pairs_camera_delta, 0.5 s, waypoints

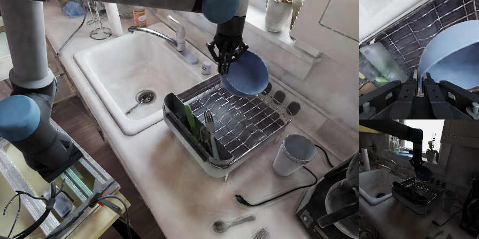R 137 -160 680, -5 83 56, 99 -4 14, 6. Camera 683, 0 -61 -79

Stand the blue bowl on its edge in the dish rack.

position x=+39 y=-22 z=+33 rotation rx=+31.8 ry=+38.2 rz=+28.5 grip=-6
